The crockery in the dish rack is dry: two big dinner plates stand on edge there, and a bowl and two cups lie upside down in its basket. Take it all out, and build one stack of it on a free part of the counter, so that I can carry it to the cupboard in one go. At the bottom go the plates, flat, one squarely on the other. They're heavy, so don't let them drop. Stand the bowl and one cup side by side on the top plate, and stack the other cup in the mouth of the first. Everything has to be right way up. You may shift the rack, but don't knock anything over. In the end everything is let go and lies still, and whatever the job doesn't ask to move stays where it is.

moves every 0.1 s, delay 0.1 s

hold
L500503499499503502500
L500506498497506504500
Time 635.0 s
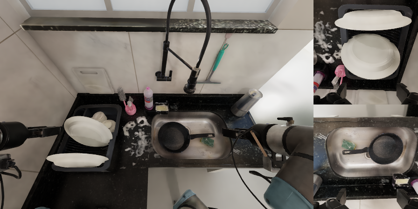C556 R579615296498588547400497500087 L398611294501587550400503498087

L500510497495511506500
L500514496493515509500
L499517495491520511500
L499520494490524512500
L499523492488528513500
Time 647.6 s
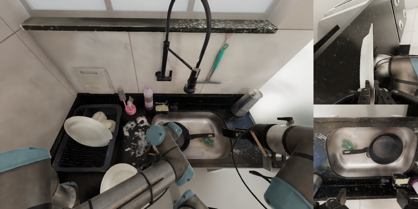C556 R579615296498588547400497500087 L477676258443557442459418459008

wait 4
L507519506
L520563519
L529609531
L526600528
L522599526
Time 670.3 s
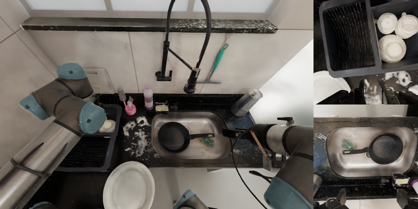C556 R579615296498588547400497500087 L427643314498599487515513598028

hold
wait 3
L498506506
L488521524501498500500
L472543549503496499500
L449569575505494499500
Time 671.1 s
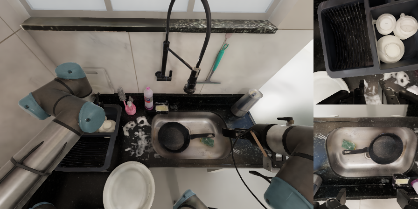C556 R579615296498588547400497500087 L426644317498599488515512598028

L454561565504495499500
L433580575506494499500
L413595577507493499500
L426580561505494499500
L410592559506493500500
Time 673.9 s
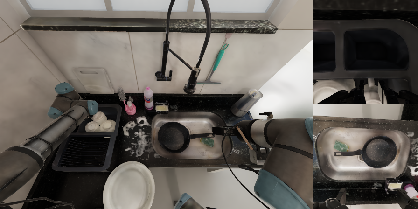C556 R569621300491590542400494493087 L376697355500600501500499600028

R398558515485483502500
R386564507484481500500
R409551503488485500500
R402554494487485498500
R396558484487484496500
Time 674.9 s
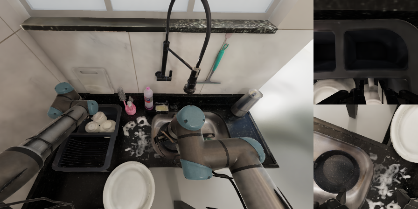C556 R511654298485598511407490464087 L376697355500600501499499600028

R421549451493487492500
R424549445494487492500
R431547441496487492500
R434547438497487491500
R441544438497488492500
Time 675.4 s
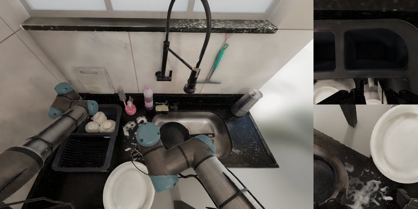C556 R487668284492600503412494452087 L376697355500600501499499600028

R452538445498490493500
R465529457499493494500
R478519472499495496500
R488511483500497498500
R494506491
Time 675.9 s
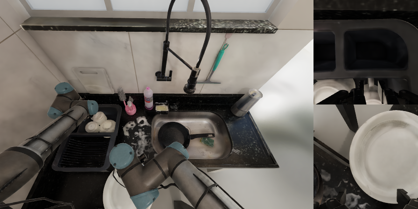C556 R472679267499600500418499443087 L376697355500600501499499600028

R497503496
R499502498
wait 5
L500510500
L500527501501500499500
L500537501
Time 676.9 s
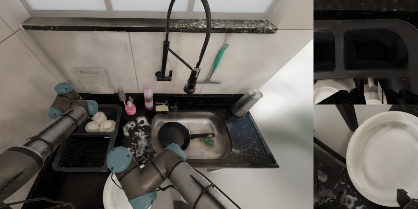C556 R471681266500600500419500442087 L376697355500600501499499600028

L500533501
L500524500
L500514500
L500507500
L500504500
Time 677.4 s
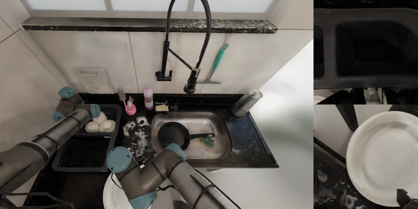C556 R471681266500600500419500442087 L376705355500600502499498600028

L500502500
hold
hold
hold
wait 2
L500500500500500500472
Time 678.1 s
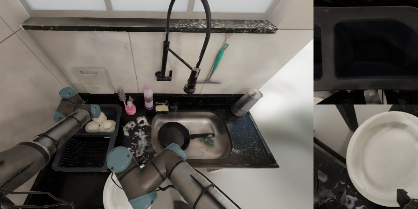C556 R471681266500600500419500442087 L376706355501600502499498600028

L500500500500500500472
L500500500500500500472
hold
L500500500500500500486
L500500500500500500489
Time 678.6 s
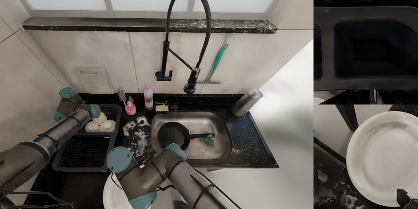C556 R471681266500600500419500442087 L376706355501600502499498600010

L500500500500500500489
R500500500500500500460 L500494500500500500489
R500500500500500500460 L500488500
R500500500500500500460 L500488500
R500500500501501502490 L500482501
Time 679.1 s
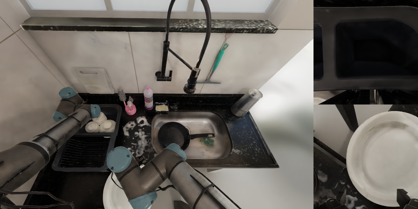C556 R471681266500600500419500442083 L376706355501600501499499600010

R500500500502501503460 L500479501
R499500500503502505473 L500477501
R500500500503502506488 L500474501
R499500500503502507487 L500473501
R500500500503502507493 L500473501
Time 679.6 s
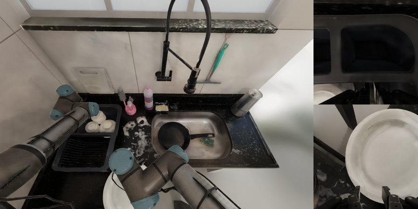C556 R471681266497600502418499443042 L376701355501600501499499600010

R500500500504502508500 L500472501
R500500500504502507500 L500473501
R494488509507504513500 L502456499500500499490
R488475517509506518500 L504439496498501498490
R484465524512507523500 L514434485493501492490
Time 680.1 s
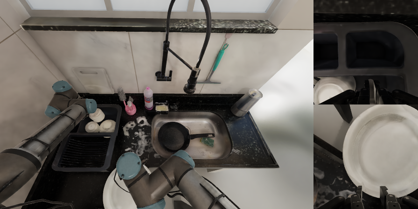C556 R470680267487599507417493445035 L376692355501600501499499600010

R482460527513508527500 L523434475487501487490
R482458528514508528500 L532441466483502482490
R483458528515508529500 L537446460480502479490
R483458528515509530500 L540450457478502478490
R483458528515509530500 L541452456477502477490
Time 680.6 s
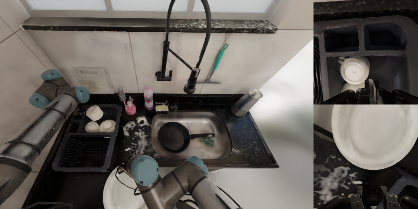C556 R465668275462590522417477450035 L383674347514598487502513599010

R483458527515509530500 L541453455477502477490
R484458527515509530500 L542455455476502476490
R484458527515508530500 L542455455476501476490
R484458527515508530500 L542454455476501476490
R484459526515508529500 L542454456476501476490
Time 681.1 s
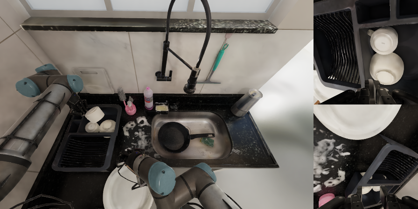C556 R459655283440569540422459452035 L395661334537586464510535593010

R484459526515509529500 L541454456477502477490
R484459526515509529500 L541455456477502477490
R485459526515509530500 L541455456477502477490
R485459526515508530500 L541455456477502476490
R485459526515508530500 L542455456476502476490
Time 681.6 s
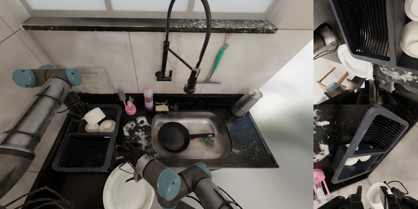C556 R454643292427541555432444451035 L408648320554563444523553582010

R485459525515508530500 L541454457476501476490
R485458526515508530500 L541454457476501476490
R485459525515508530500 L541454457476501477490
R485459525515509530500 L541454457476502477490
R489470519511507523500 L531466468482501482490
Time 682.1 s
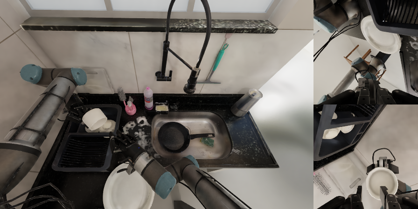C556 R450630300425508565447434447035 L420634307565532431539564566010

R492480513508504516500 L521477478488501488490
R495489507504502509500 L512487488493500493490
R497495503502501505500 L506493494497500497490
R498498502 L503497497
R499500501 L502498499
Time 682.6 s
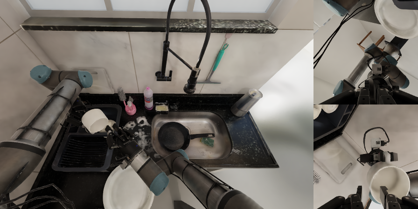C556 R447623304428490569456430444035 L426627300567515428548566558010

hold
hold
hold
hold
hold
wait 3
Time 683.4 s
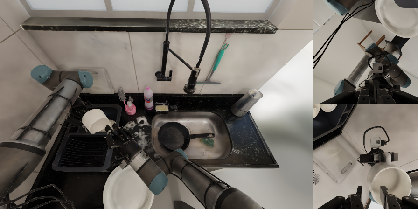C556 R447623304428489569457430444035 L427627300567514427548566558010

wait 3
R492499507499500499500
R477497519496499496500
R469495524495499495500
R473496521495499495500
R480497515496499496500
R488499509498500498500
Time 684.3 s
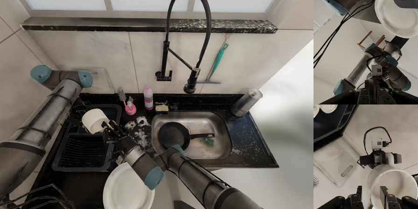C556 R442623308428493569455430445035 L427627300567514428548566558010

R494499504
R497499502
R498500501
hold
hold
